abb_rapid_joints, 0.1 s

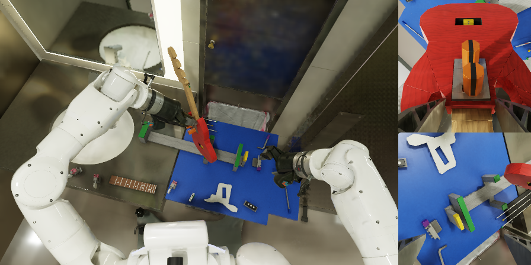R joints -57 39 70 -117 39 -41 64, 313 -288 272, 30 37 -88, 56 67 47, 67. L joints -40 -63 40 -72 64 -52 47, 490 -39 286, 2 -71 -70, 76 47 -45, 46. Camera 40 -39 1083, 44 -2 -90, -2 -100 1
T_ROB_R: MoveAbsJ [-56.6,38.9,70.0,-117.0,38.6,-41.0,63.9], vmax, fine, tool0;
T_ROB_R: g_MoveTo 67.2;
T_ROB_L: MoveAbsJ [-40.5,-62.6,40.0,-72.3,64.1,-51.5,47.1], vmax, fine, tool0;
T_ROB_L: g_MoveTo 45.9;

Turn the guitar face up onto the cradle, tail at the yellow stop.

T_ROB_R: MoveAbsJ [-59.4,33.7,73.0,-114.8,37.5,-42.6,60.9], vmax, fine, tool0;
T_ROB_R: g_MoveTo 75.4;
T_ROB_L: MoveAbsJ [-39.9,-62.9,40.7,-70.0,72.6,-46.5,55.6], vmax, fine, tool0;
T_ROB_L: g_MoveTo 0.1;
